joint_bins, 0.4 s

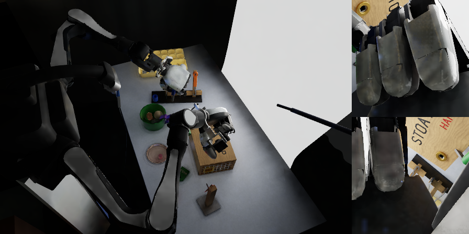R joints 4 -59 43 -40 -54 -65, 447 -191 224, 0 -42 -91, -81 -54 24, 89, tips 28 131 70, 32 15 79, 22 72 5, 35 72 -11, 51 70 -24. L joints 5 -45 40 20 23 65, 399 151 180, -26 -14 -96, 71 -69 -9, 11, tips 38 -89 69, 36 -51 70, 19 -71 12, 34 -70 -2, 41 -78 -26. Camera 122 -570 1023, 22 56 -80, 93 -37 0

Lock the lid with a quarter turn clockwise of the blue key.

128 128 128 128 128 128 252 128 128 128 128 128 128 128 128 128 128 128 128 128 128 128 115 56 150 199 203 50 0 128 128 128 128 128 128 128 128 128 128 128 128 128 128 128
